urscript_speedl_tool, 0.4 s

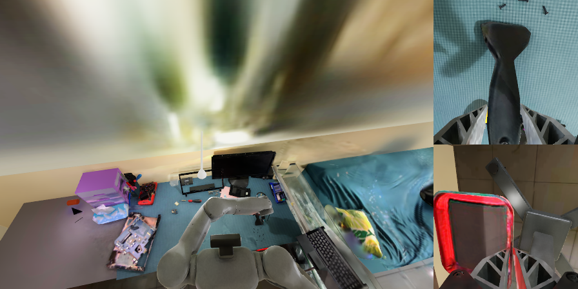R 335 1286 151, -19 95 25, 17 28 -94, 3. L 288 1169 436, 7 97 23, -96 12 -23, 31. Camera 1248, 1 74 67, 100 -1 0

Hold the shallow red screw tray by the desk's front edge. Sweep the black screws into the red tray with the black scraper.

speedl(in_tool([-0.003, -0.024, 0.003, 0.00, 0.00, 0.00]), a=5) # right
rq_move(255) # right
speedl(in_tool([0.005, 0.000, 0.007, 0.00, 0.01, -0.01]), a=5) # left
rq_move(255) # left
